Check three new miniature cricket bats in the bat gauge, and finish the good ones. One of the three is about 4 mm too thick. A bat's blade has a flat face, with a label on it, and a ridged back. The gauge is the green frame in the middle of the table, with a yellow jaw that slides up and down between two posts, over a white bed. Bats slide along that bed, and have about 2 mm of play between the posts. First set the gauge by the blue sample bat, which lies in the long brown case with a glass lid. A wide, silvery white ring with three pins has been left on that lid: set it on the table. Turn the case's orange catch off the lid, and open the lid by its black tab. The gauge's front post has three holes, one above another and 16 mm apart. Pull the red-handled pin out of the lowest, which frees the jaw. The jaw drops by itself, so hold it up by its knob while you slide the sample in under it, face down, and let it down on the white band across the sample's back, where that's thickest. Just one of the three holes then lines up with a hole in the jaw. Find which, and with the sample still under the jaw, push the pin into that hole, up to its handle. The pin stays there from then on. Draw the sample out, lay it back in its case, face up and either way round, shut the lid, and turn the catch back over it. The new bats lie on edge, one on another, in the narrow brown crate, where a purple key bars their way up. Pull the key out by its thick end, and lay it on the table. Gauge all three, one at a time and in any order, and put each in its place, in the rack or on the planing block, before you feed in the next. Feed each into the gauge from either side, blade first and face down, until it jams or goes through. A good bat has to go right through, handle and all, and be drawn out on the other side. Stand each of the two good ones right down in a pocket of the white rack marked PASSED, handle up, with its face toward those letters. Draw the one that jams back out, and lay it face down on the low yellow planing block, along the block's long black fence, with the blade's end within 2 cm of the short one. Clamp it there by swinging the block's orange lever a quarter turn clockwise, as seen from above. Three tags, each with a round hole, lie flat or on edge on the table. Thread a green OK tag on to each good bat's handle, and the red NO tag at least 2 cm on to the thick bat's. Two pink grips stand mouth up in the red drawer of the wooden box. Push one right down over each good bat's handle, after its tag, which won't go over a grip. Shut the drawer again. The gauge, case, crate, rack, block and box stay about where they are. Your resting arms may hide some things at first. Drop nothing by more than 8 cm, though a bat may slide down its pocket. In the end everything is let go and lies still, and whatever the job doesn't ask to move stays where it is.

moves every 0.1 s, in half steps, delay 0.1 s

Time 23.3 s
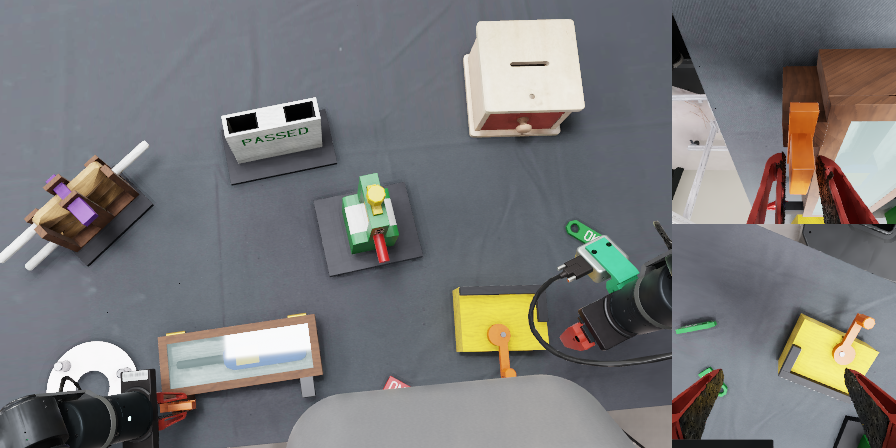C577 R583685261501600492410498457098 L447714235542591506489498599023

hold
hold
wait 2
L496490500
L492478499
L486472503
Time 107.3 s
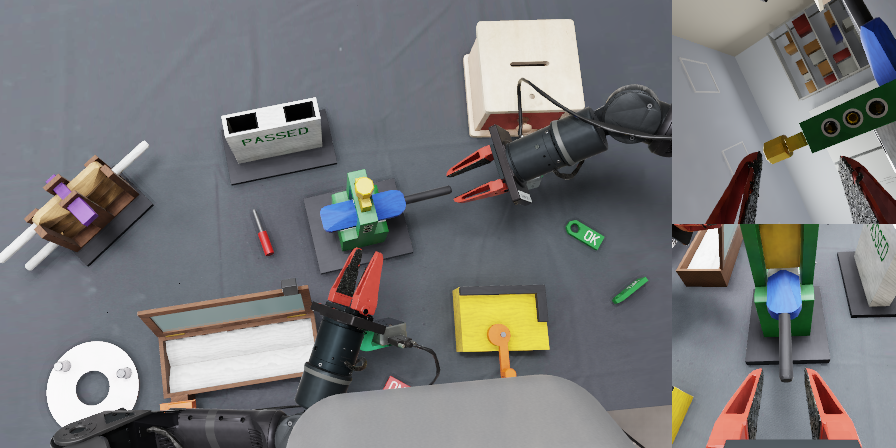C577 R541699310423560479478506597034 L510683284531491595451584524042

L515478509512510503500
L523464512517516508500
L526452519523518510500
L532444519529522513500
L539438518535526517500
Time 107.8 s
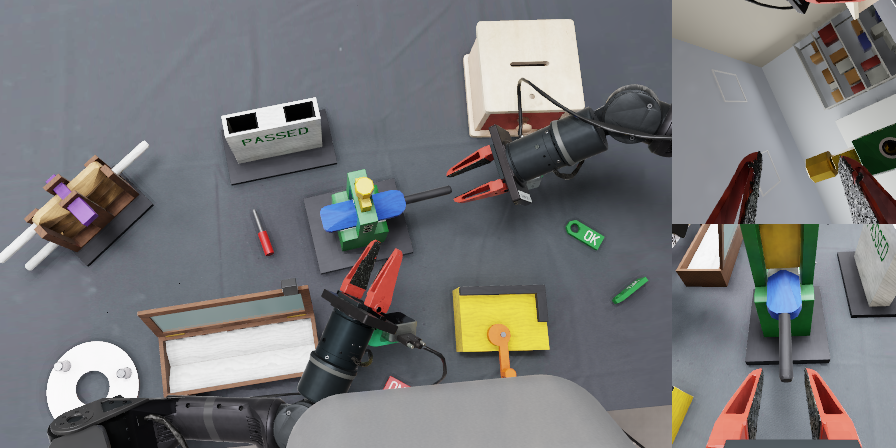C577 R541699310423560479478506597034 L516676285543481588452579540042

L539434514538528520500
L541432510542530522500
L542434504544532526500
L542436498547532530500
L539442492549534533500
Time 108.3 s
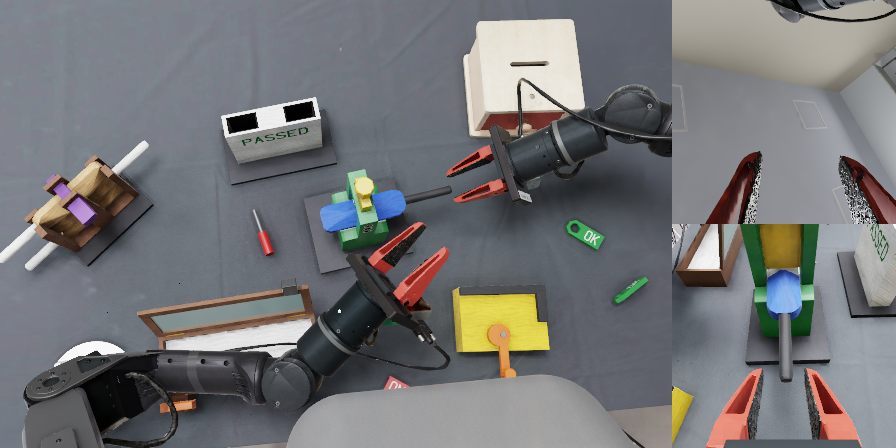C577 R541699310423560479478506597034 L529661285570466563457551574042

L535450487551534535500
L528460484553534539500
L522470484552534543500
L511480485554532545500
L501490490552530545500
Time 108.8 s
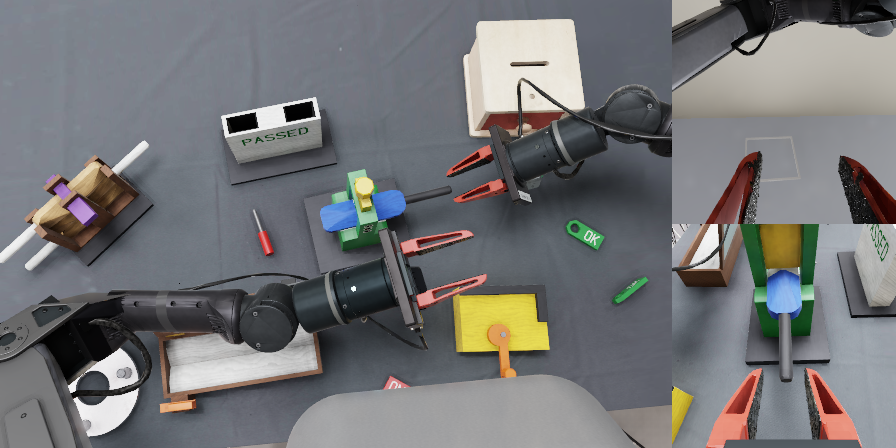C577 R541699310423560479478506597034 L538652278594475522478502597042

L490498495552528547500
L480504502552526549500
L469506511548524551500
L458508518546522550500
L449506525544518548500
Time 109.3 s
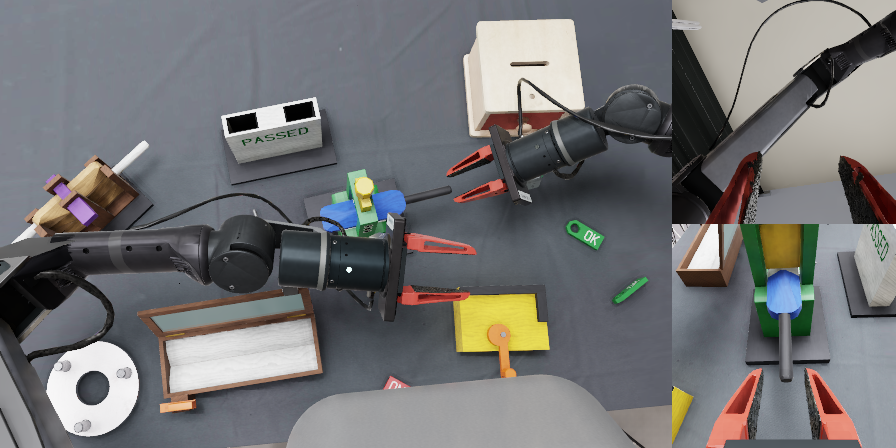C577 R541699310423560479478506597034 L536655274599514492513460591042

L441504533542516548500
L434500536540514548500
L430494540536510546500
L430488542534508541500
L430484542531506539500
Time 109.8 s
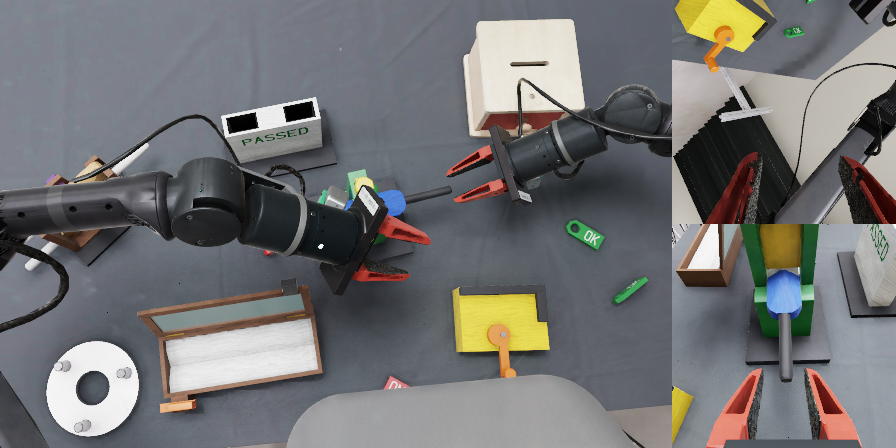C577 R541699310423560479478506597034 L521658279583555489546446571042

L434480540527504535500
L441476535523502530500
L447476531520500526500
L453478526514500521500
L464482521511500515500
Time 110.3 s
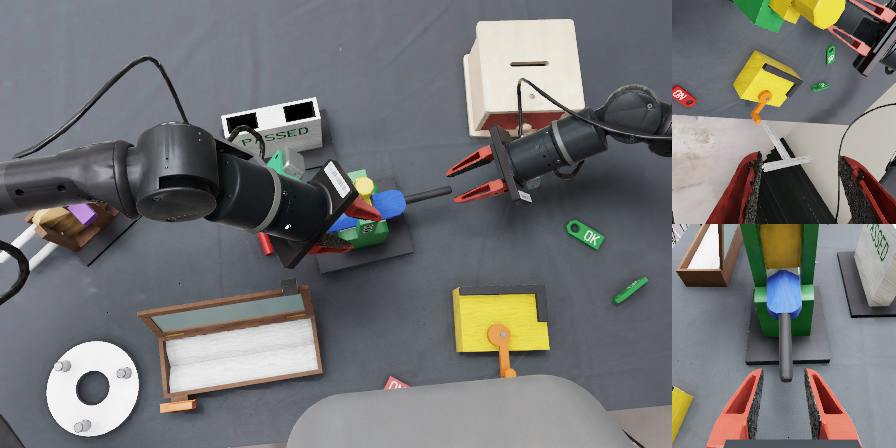C577 R541699310423560479478506597034 L507656285564577497563449559042

L479486514507498509500
L489490509
L493494505
L494496503
L494496503
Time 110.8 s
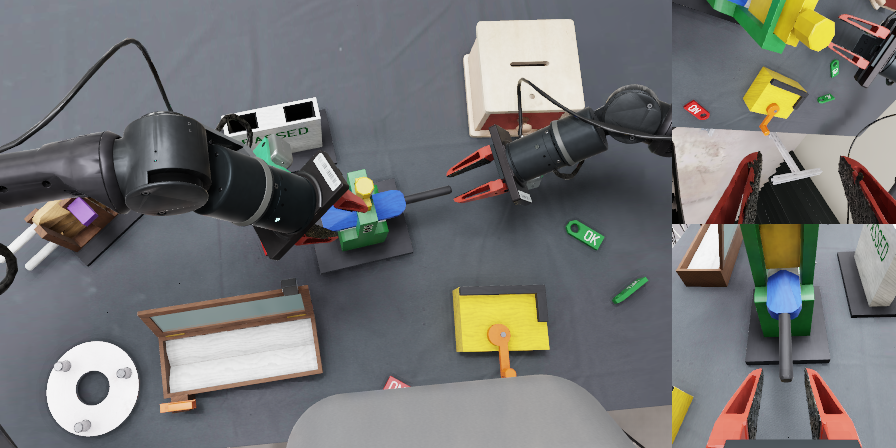C577 R541699310423560479478506597034 L504654287560580500566450556042

L496496504
L496496504
hold
hold
hold
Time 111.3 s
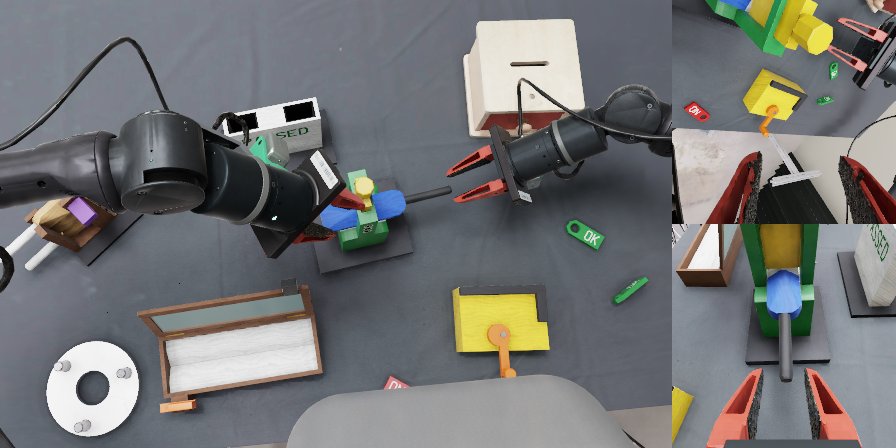C577 R541699310423560479478506597034 L504654288560580501566450557042

hold
L495518508502502504500
L478566526503506514500
L454632542503512528500
L434694540500516542500
L424728521493520550500
L420736495487522551500
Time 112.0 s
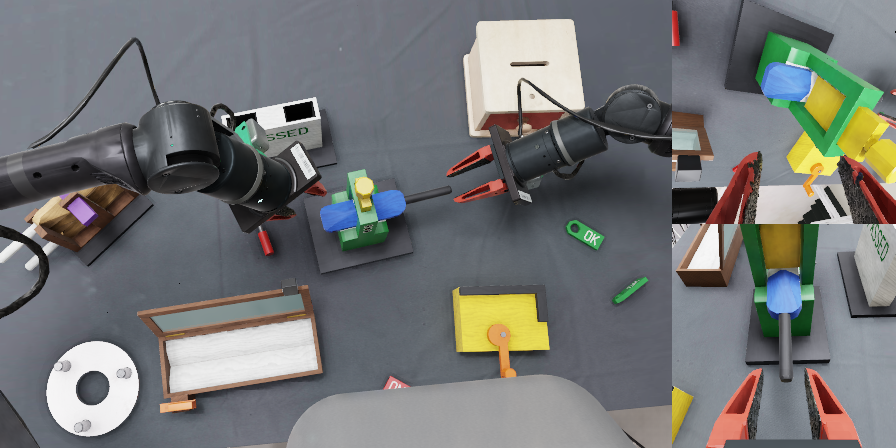C577 R541699310423560479478506597034 L490679298538593503581466548042

L424720471481522548500
L440678454480520538500
L468616459486514523500
L494554473491508509500
L505518488
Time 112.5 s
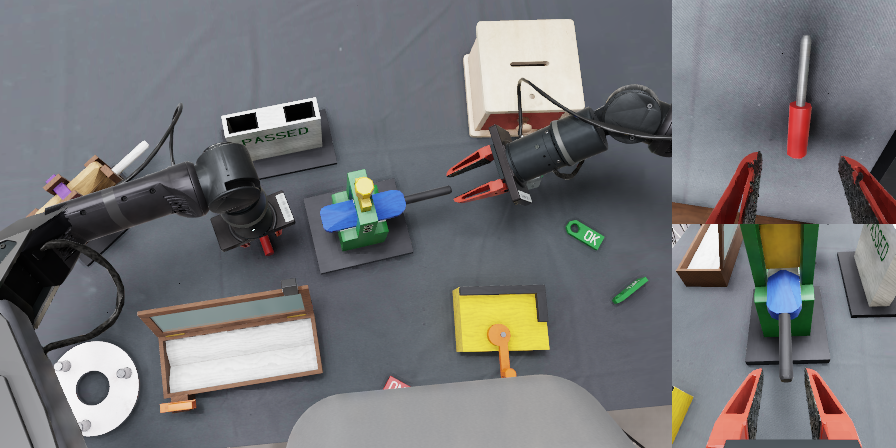C577 R541699310423560479478506597034 L472719294504599490593500537042

L509504495
L506502497
L506502499
L506502497
L504502498
hold
